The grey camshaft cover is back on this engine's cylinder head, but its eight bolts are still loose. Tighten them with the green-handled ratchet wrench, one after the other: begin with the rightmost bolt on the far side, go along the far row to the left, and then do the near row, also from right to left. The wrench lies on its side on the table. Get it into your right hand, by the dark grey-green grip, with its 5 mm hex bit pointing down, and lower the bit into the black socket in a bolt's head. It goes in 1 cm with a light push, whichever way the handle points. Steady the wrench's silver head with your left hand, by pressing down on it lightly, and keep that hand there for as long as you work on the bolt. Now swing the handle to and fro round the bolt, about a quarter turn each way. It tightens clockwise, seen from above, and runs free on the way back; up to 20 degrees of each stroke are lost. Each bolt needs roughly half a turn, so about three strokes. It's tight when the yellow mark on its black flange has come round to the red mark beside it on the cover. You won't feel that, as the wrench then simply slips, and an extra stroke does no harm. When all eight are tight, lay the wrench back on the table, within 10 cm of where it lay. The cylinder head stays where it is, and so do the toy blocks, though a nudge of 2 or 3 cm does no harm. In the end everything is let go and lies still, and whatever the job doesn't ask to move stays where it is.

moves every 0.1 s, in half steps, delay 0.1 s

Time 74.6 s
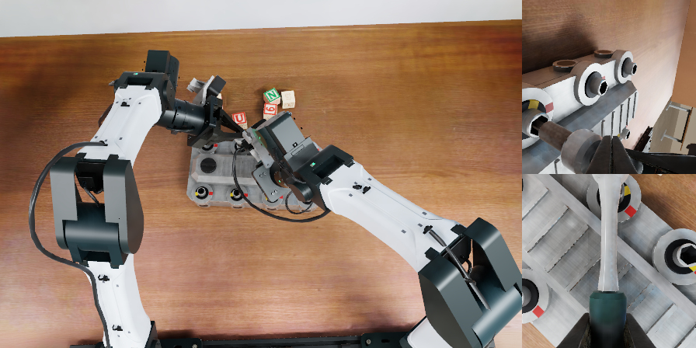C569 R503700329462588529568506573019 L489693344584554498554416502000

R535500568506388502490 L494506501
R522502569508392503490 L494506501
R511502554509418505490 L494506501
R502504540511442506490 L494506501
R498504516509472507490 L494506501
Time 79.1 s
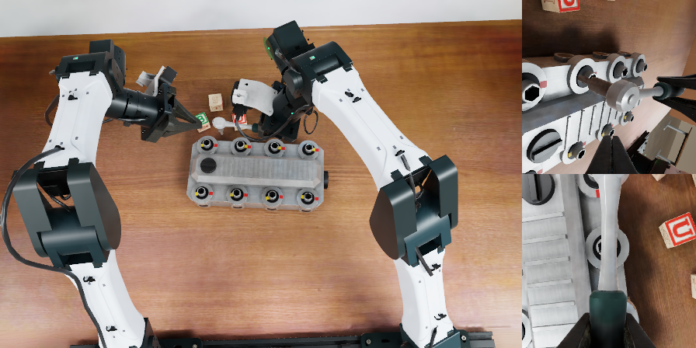C569 R496692346457590499514507599019 L467686345579561505559421517000

R457506497513468516490 L514462498521498473500
R469508494507476513490 L522458502521500476500
R476512491506482512490 L523448503519500476500
R480508487503484510490 L522436505520500478500
R481506485501486508490 L522430505520500478500
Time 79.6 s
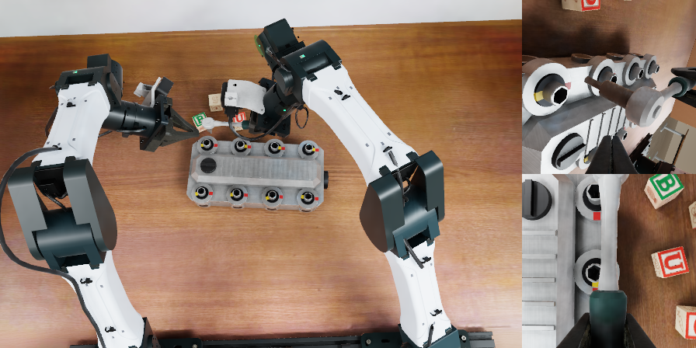C569 R493694347455589499506504600019 L466692344580560506558420517000

R481496488503486510490 L522426505519500476500
R481496488503486510490 L521424506519500476500
R480496487503486510490 L522424507520500478500
R481496488503486510490 L522424507520500478500
R484492488501488508490 L521428506517500478500
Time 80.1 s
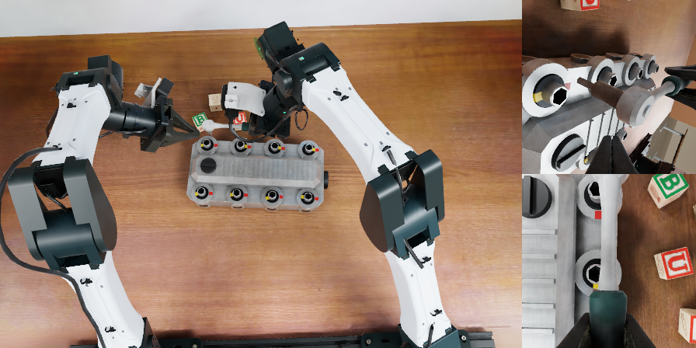C569 R492695347453589498504504600019 L466690344581558508557419515000

R487490490502490507490 L518442504513500480500
R491492495502494504490 L515464504508500483500
R497492498 L510480503504500488500
R500492500 L506488502502500491500
R502494501 L503494500
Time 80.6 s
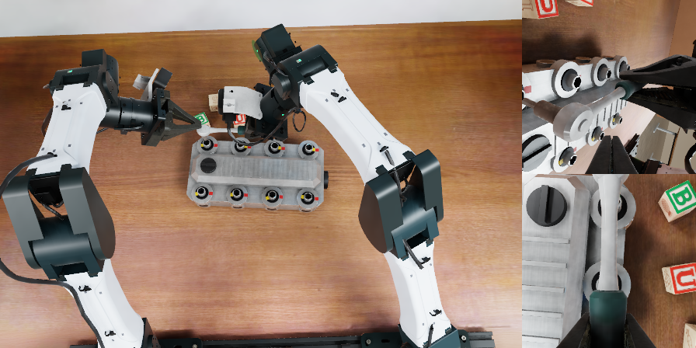C569 R490695345451587496499504600019 L469683344585551511550414510000

R502494501
R502494501
R502494501
R502494501
R502494501
R502494501
R502494501
R502494501
R502494501
R502494501
R502494501
R500494503
R500494503
R502498501 L499508502
R502502501500500500490 L499512502
R503508500498500499490 L500524503
R503514500497502498490 L501534506
